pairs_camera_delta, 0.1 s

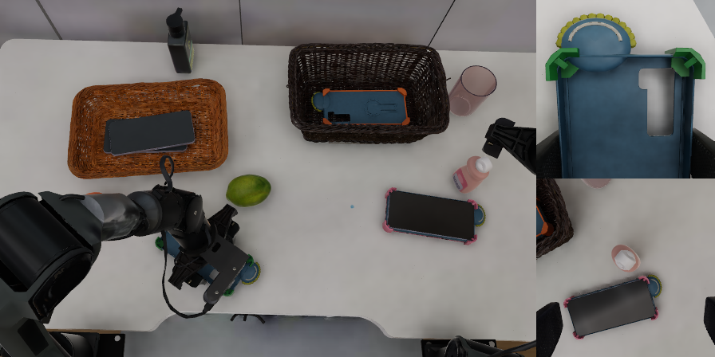R 383 -31 736, 6 4 100, 91 41 -7, 99. L -97 149 893, 16 47 87, -57 76 -31, 80. Camera 907, 1 -35 -94

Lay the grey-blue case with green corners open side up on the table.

R: position x=+0 y=+0 z=+0 rotation rx=+0.1 ry=-0.1 rz=-0.1 grip=+1 | L: position x=-2 y=+4 z=+5 rotation rx=+0.3 ry=-0.2 rz=+0.5 grip=-41
